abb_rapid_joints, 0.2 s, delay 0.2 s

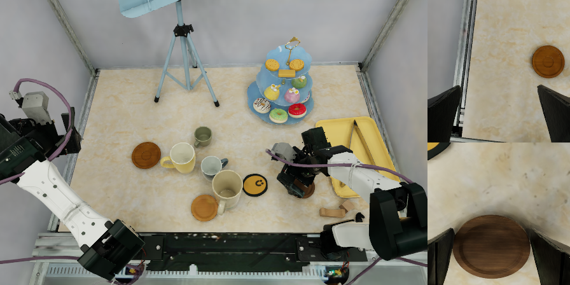R joints 13 74 36 -35 -18 -45, 216 -224 19, 19 37 -91, 87 -50 -2, 85. L joints 49 62 79 -63 35 29, 228 446 292, 81 8 -59, 10 -100 1, 89. Camera -160 12 950, 49 4 -87, 1 -100 -4
T_ROB_R: MoveAbsJ [13.1,74.2,36.2,-34.5,-18.2,-44.5], vmax, fine, tool0;
T_ROB_R: g_MoveTo 84.9;
T_ROB_L: MoveAbsJ [49.5,61.6,79.2,-63.4,35.3,29.1], vmax, fine, tool0;
T_ROB_L: g_MoveTo 89.0;

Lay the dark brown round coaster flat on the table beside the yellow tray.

T_ROB_R: MoveAbsJ [13.2,74.3,36.9,-34.4,-18.1,-44.5], vmax, fine, tool0;
T_ROB_R: g_MoveTo 89.8;
T_ROB_L: g_MoveTo 89.8;
